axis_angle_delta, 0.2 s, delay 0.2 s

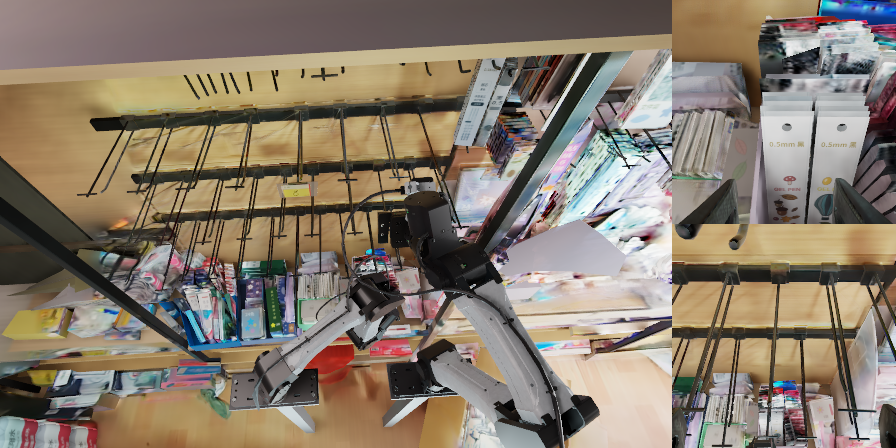R 272 -131 808, 84 3 -54, 3 -100 0, 98. L 323 -68 263, 89 4 -46, 5 -100 1, 47. Camera -159 31 1420, 56 -1 -83, -6 -100 -2

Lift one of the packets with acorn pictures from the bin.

right position: 0.0 0.0 0.0
left position: 1.9 0.0 -1.0; rotation: -0.01 0.75 -0.66 2.3; gripper: 4.6
